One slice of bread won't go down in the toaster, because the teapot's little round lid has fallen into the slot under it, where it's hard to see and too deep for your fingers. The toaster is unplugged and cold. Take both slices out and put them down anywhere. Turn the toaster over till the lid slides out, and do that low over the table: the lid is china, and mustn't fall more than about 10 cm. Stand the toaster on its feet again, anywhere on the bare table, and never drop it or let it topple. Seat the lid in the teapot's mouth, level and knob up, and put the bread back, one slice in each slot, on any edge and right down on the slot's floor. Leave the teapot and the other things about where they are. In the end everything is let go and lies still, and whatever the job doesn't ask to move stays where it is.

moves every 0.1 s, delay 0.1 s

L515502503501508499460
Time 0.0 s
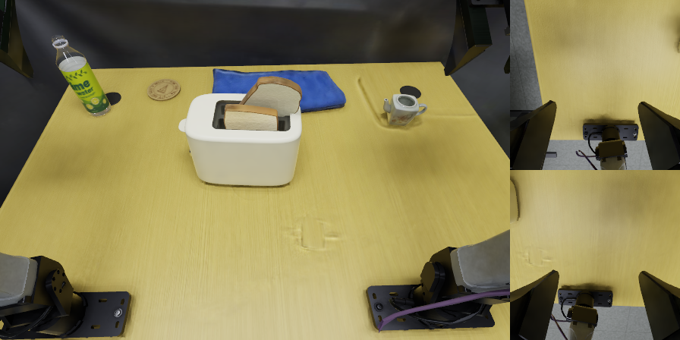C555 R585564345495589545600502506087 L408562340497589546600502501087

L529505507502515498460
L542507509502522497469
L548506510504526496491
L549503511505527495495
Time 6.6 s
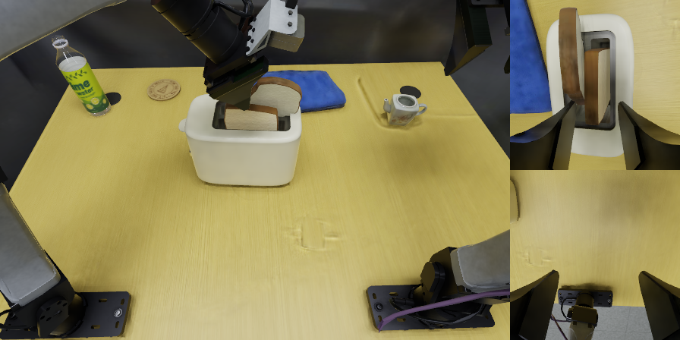C555 R585564345495589545600502506087 L501581349558581512492520402045

L520512510502496505500
L521513506501497504500
L520513500
L519512495497501501500
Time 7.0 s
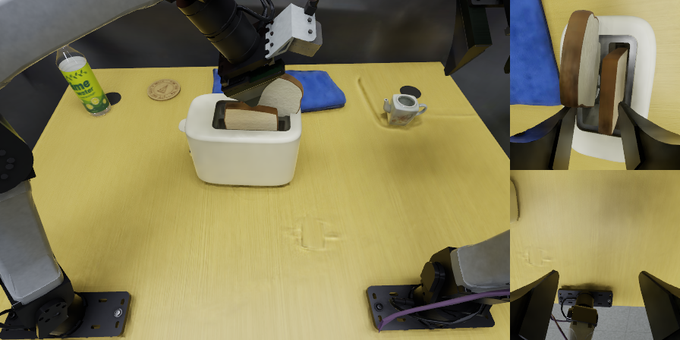C555 R585564345495589545600502506087 L504583354550584521498526403045

L518512492496503499494
L519511491495504499494
L519511489494504498488
L519511488494505498488
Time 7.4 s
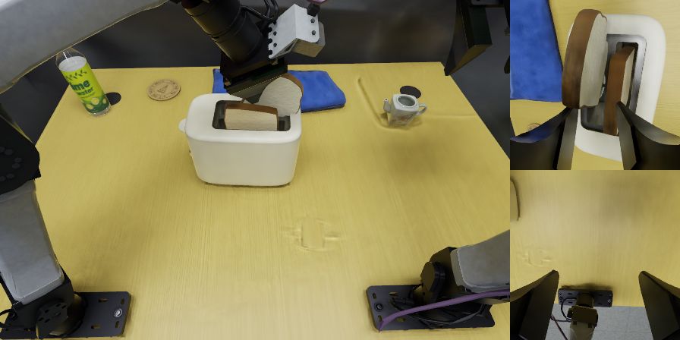C555 R585564345495589545600502506087 L504583355549584524499528404039

L518512486493505498488
L519513485493505498488
L519512485493505498488
L519513485492506498488
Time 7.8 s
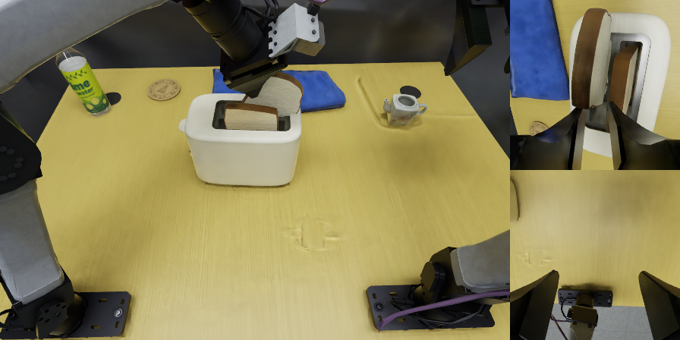C555 R585564345495589545600502506087 L503583356548584525499529404022

L520513484492506497489
L520513484492506497491
L520514483492506497495
L520514483492506497500
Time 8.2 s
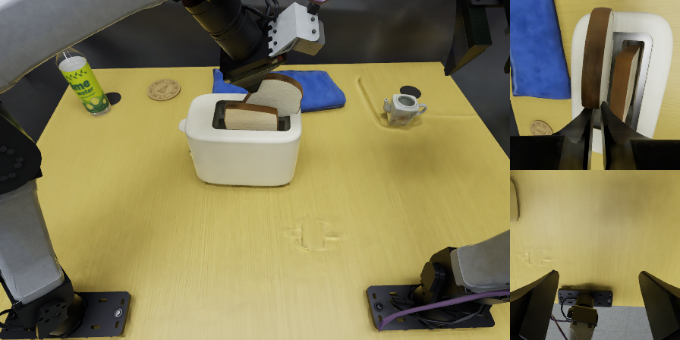C555 R585564345495589545600502506087 L503582356547584526500529404007

L520514483491506497500
L520514483491506497500
L520514483491506497500
L520514483491506497508
L520514483492506497500
L518505483492507496500
L515496483492507494500
L511480481493507491500
L506466480494508489500
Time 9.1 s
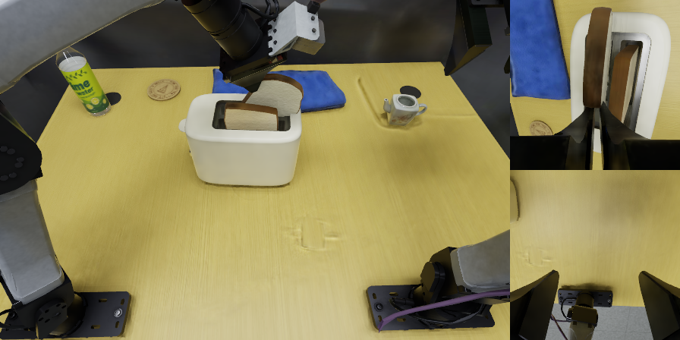C555 R585564345495589545600502506087 L503582356548584525499528404005

L499453481496507487500
L492445482497506487500
L485441482497506488500
L482437480498506488500
